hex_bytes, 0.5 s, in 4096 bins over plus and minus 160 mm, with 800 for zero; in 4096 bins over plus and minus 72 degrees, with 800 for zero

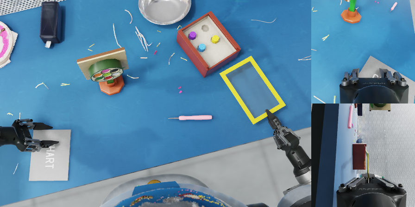R 325 958 238, -50 -1 87, 0 -100 -1, 3. L -308 1005 182, 65 74 15, 47 -24 -85, 54. Camera 1021, 0 96 27, 100 0 0

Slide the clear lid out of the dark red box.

7217BB53A7F56EF803FFF7AF8897E980080080077B
